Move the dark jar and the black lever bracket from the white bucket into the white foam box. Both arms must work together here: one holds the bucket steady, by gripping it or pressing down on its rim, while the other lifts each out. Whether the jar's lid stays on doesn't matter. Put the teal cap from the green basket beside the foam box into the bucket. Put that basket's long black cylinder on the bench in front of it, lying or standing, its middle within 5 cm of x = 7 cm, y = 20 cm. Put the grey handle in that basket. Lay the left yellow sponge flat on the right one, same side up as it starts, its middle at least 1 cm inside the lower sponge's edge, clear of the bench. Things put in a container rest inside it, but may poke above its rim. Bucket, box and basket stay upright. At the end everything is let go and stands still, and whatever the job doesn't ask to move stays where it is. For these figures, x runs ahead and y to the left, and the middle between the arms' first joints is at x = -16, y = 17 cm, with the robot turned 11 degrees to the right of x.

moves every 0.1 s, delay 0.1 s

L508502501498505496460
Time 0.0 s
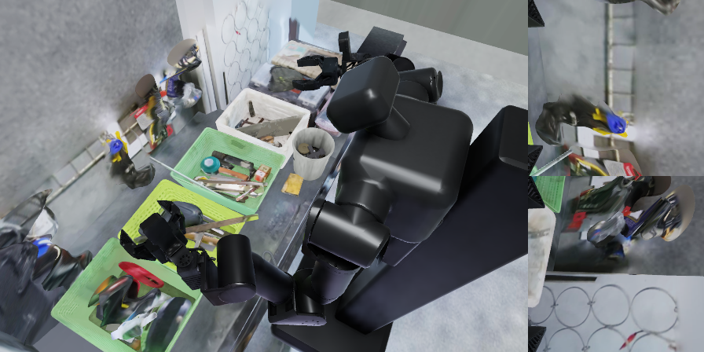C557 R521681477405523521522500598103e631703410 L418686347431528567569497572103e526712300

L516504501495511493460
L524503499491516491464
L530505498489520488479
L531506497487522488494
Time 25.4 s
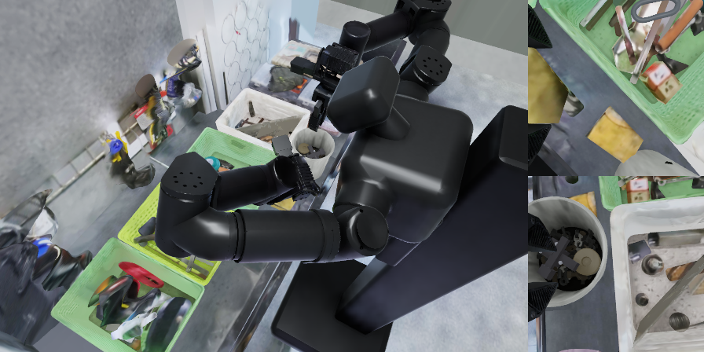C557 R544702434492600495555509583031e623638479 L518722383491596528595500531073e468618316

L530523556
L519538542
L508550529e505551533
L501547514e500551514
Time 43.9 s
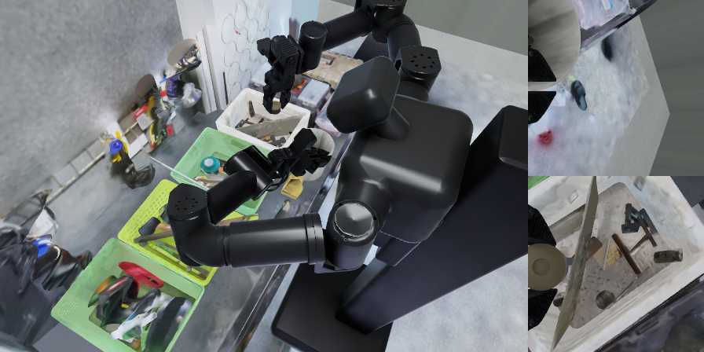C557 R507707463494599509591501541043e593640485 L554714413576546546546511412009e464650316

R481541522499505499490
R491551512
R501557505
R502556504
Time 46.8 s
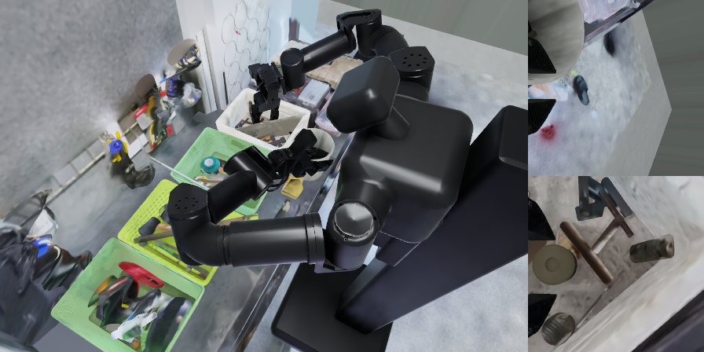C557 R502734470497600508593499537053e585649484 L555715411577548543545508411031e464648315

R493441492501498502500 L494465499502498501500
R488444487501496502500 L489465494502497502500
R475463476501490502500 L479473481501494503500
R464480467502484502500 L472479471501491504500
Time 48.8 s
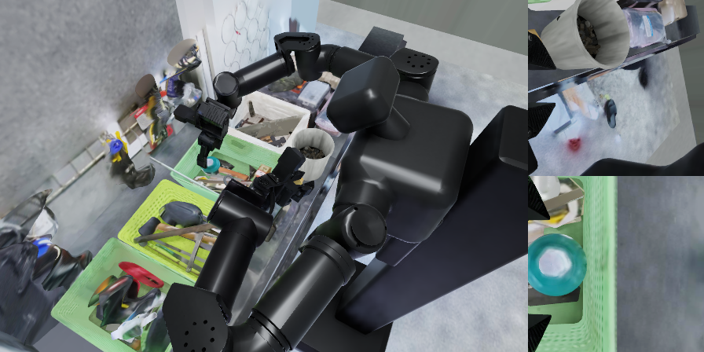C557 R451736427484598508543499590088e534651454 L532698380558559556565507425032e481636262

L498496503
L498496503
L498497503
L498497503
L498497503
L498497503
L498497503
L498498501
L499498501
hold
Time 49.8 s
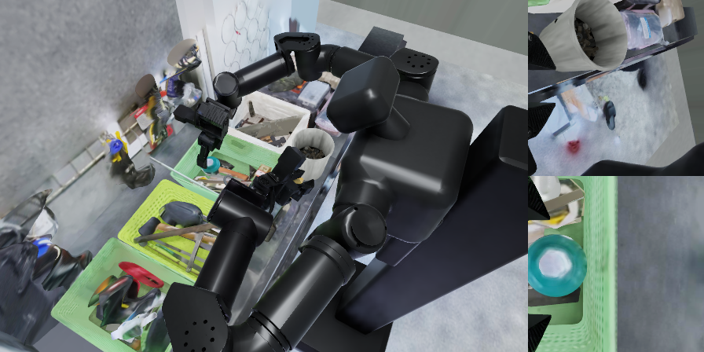C557 R451736427484598508543499590088e534651454 L532697381557559557565508425032e481636262

hold
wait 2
R499510500
R497520500
R499524500
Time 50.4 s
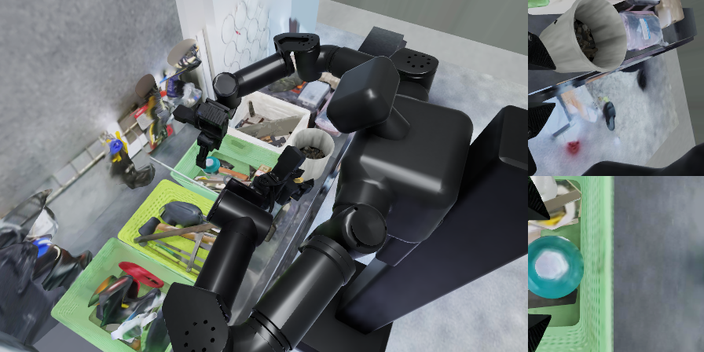C557 R449739427483598508544500590088e534652453 L532697381557559557566509425032e481636262

R501522500
R500519501
R500519501
R501512501500499500460
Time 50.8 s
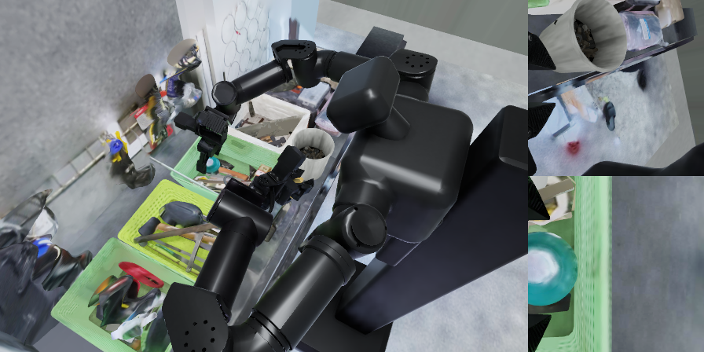C557 R449746427483598508544500590088e532654450 L532697381557559557566509425032e481636262

R502506501500499500460
R502502501500500500460
R502502500500500499460
R502502500500500499460
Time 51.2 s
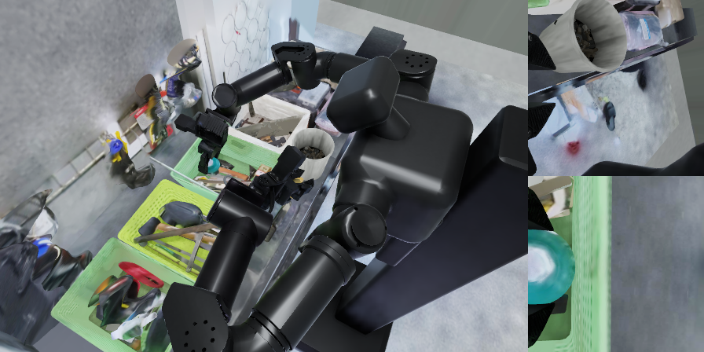C557 R449747427483598508543500590069e532655450 L532697381557559557566509425032e481636262

R502502500500500500460
R504490499
R506478498
R506465497e509495514
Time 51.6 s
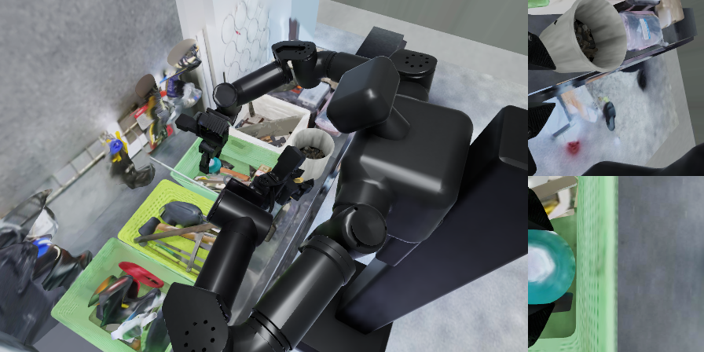C557 R450744426484598508543500590069e534654452 L532697381557559557566509425032e481636262

R508458497e510494516
R511456493
R511455493
R508463496
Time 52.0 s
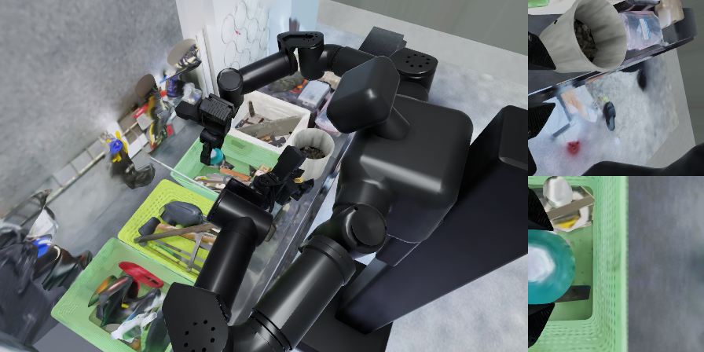C557 R454729425484598508543500590069e537651457 L532697381557559557566509425032e481636262

R506473498
R504487499
R500495500e499492501
Re499493500
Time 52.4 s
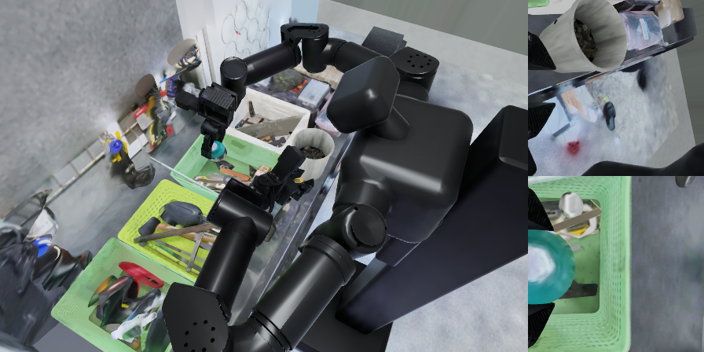C557 R456720423483598507543501590069e539647460 L532697381557559557566509425032e481636262

hold
hold
hold
hold
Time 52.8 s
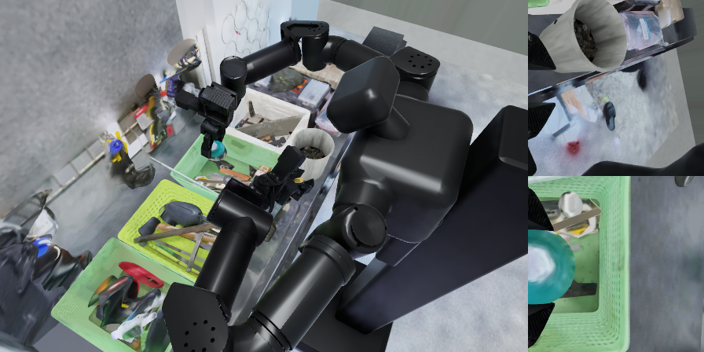C557 R456720424483598508543500590069e540645462 L532697381557559557566509425032e481636262

R515495500500499499490
R529489501500498499490
R544482503500496499490
R555478503500495499490
R561479503500495500490e544482532
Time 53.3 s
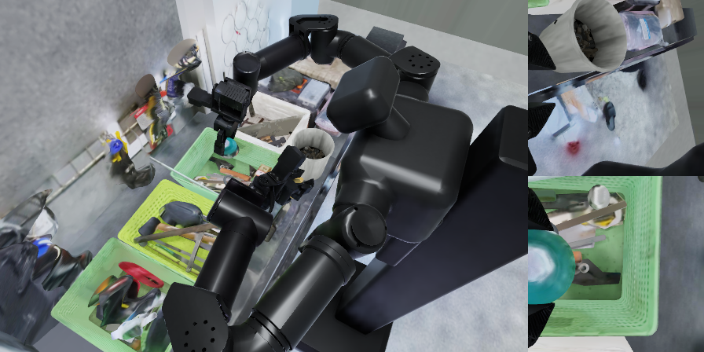C557 R473714424485599507539499592069e550643470 L532697381557559557566509425032e481636262

R563481503499495500490e546480529
R566484505500495499490
R566488504501496499490
R567492502500496499490
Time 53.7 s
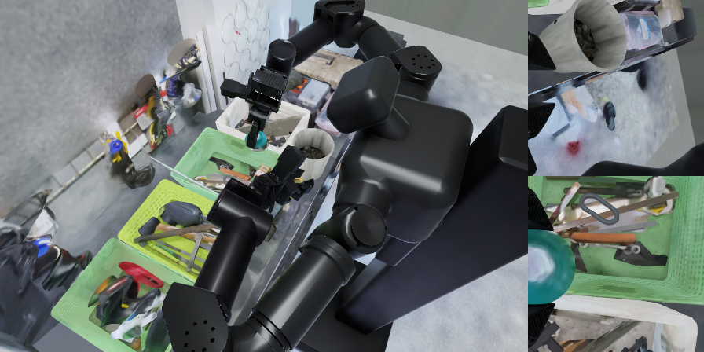C557 R500707425486599505533500594069e570639480 L532697381557559557566509425032e481636262

R567495502500496499490
R568497504500497500490
R568498503500497500490e565495505
R563502502500497499490e562496500
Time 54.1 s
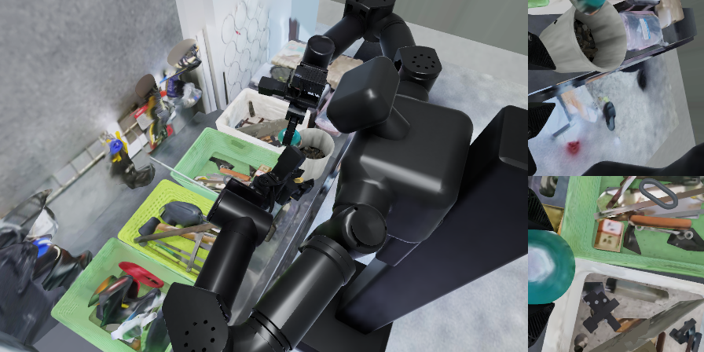C557 R524706425487599504529500596069e590638484 L532697381557559557566509425032e481636262

R557504502500497499490
R536517502
R517528502
R508533500
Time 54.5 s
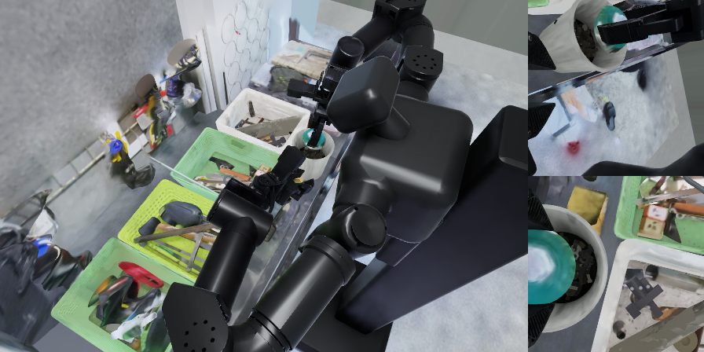C557 R542712427486599504526500597069e609639483 L532697381557559557566509425032e481636262

R503533499
R500532499
R500531499
R500529500
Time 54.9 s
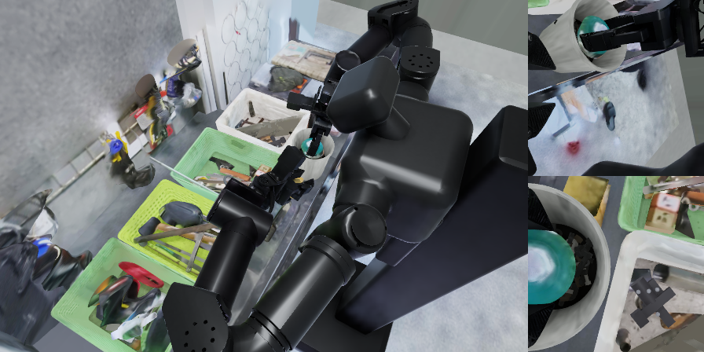C557 R541724427486599504526500597069e608642483 L532697381557559557566509425032e481636262

R500527500
R501516500500499499514
R503506499500499499507
R501501500500500499505
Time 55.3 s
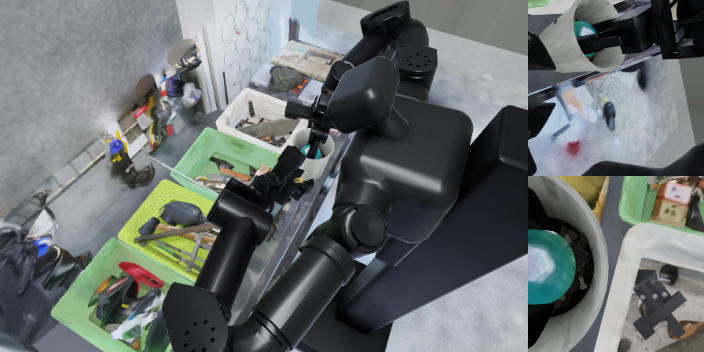C557 R541731427487599504525500597075e606645484 L532697381557559557566509425032e481636262

hold
hold
hold
hold
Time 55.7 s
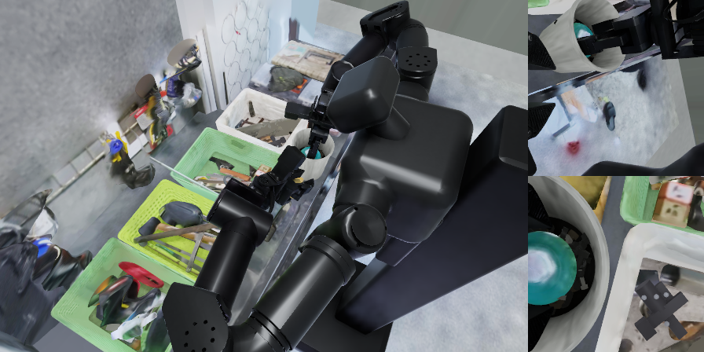C557 R541731427488599504525500597075e606644484 L532697381557559557566509425032e481636262

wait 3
R502488500
R503476500
R501467500
R501464500
R499462501
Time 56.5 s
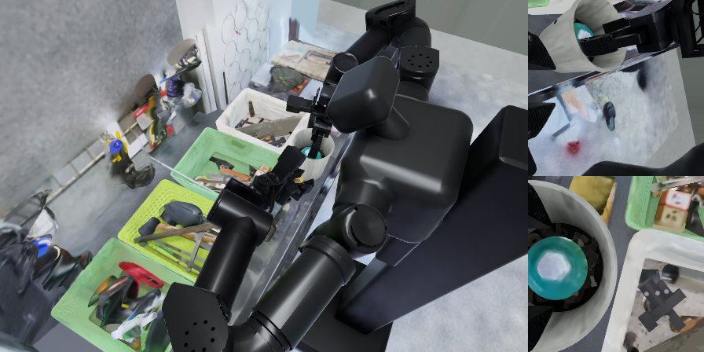C557 R544720426490599503526500597075e608641483 L532697381557559557566509425032e481636262

R496461502
R493466503501499503500
R492472504501499503500
R495485503
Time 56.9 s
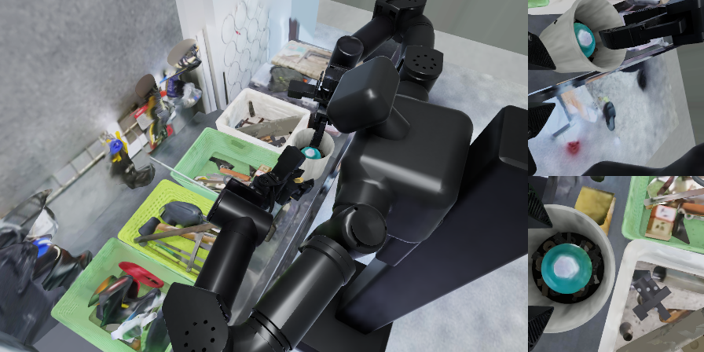C557 R543706426488599503525500597075e610638483 L532697381557559557566509425032e481636262

R496495503
hold
hold
hold
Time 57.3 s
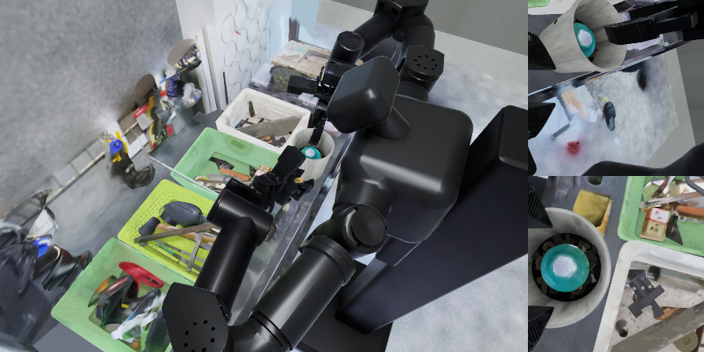C557 R542705427487599503525500597075e610637483 L532697381557559557566509425032e481636262

hold
hold
hold
hold
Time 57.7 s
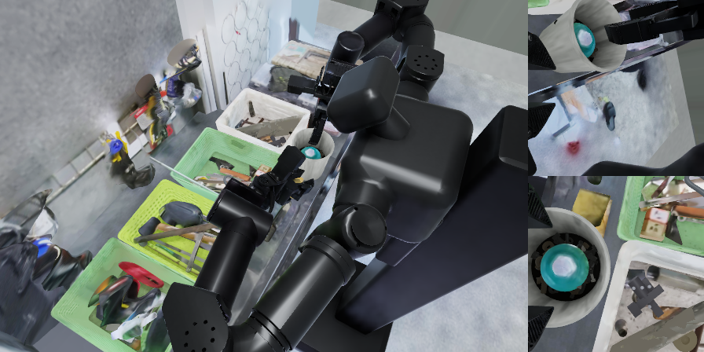C557 R542705427487599503525500597075e610637483 L532697381557559557566509425033e481636262

hold
hold
hold
hold
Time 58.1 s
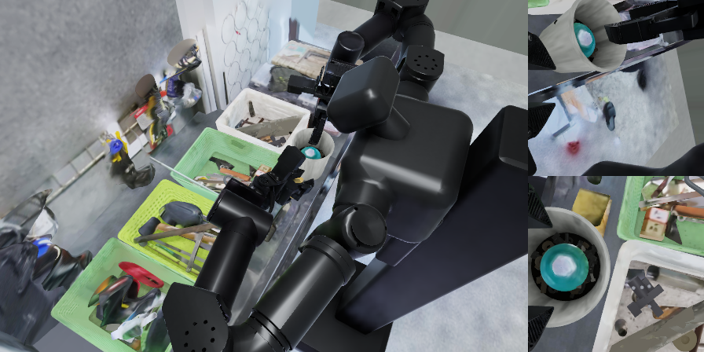C557 R542705427487599503525500597075e610637483 L532697381557559557566509425033e481636262

hold
